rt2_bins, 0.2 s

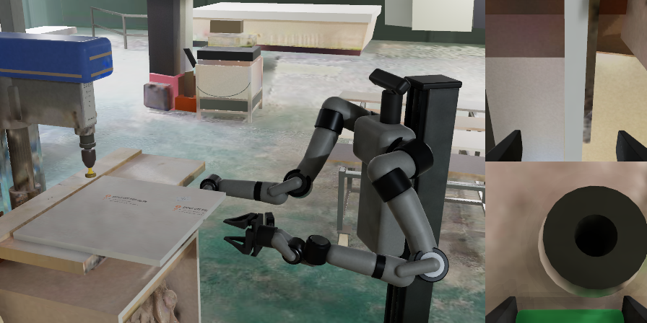R 643 -323 -179, 53 -32 -79, -52 -85 0, 54. L 537 90 16, 82 -57 -1, 0 1 -100, 49. Base. Camera 835 1438 718, -23 -91 -34, -97 24 0

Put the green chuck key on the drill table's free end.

0 121 124 127 128 128 128 218 128 128 128 128 128 128 115 128 128 128
